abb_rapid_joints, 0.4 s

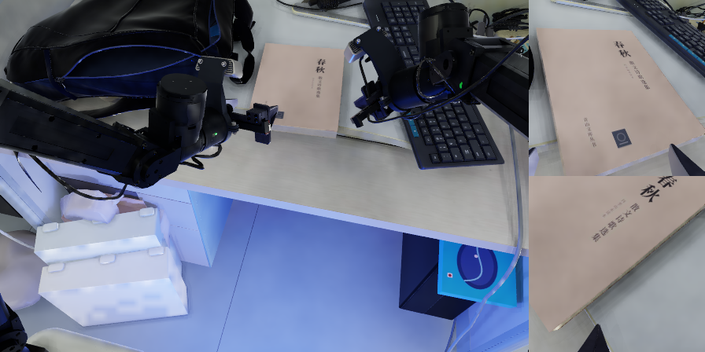R joints 18 122 99 -32 -24 -30, 499 -90 423, 38 54 -75, 81 -59 -1, 0. L joints -26 105 48 39 0 -18, 451 88 422, 84 -41 -36, -30 -90 32, 87. Camera -25 -39 935, 55 12 -83, 22 -98 0
T_ROB_R: MoveAbsJ [18.1,121.5,98.5,-31.9,-23.6,-30.1], vmax, fine, tool0;
T_ROB_R: g_MoveTo 0.0;
T_ROB_L: MoveAbsJ [-25.8,104.9,47.9,38.6,-0.2,-18.2], vmax, fine, tool0;
T_ROB_L: g_MoveTo 87.4;

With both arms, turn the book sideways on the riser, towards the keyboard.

T_ROB_R: MoveAbsJ [18.6,127.0,99.6,-27.4,-23.4,-29.6], vmax, fine, tool0;
T_ROB_L: MoveAbsJ [-25.5,112.1,50.0,43.7,-0.1,-18.0], vmax, fine, tool0;
T_ROB_L: g_MoveTo 87.8;
